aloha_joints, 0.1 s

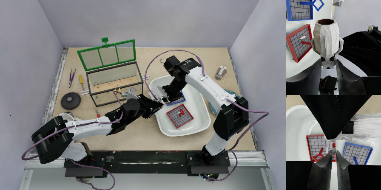R joints 30 98 90 -81 -28 -87, 242 -106 170, -23 40 -89, 89 46 -2, 7. L joints -58 80 36 25 -9 -89, 221 -59 174, 63 -70 -33, 17 -29 94, 28. Camera -150 22 976, 47 0 -88, -1 -100 0
[-1.012, 1.398, 0.627, 0.432, -0.157, -1.554, 0.32, 0.530, 1.712, 1.566, -1.414, -0.487, -1.516, 0.08]

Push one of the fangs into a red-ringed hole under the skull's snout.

[-1.012, 1.398, 0.627, 0.432, -0.157, -1.554, 0.00, 0.534, 1.708, 1.564, -1.412, -0.507, -1.517, 0.00]
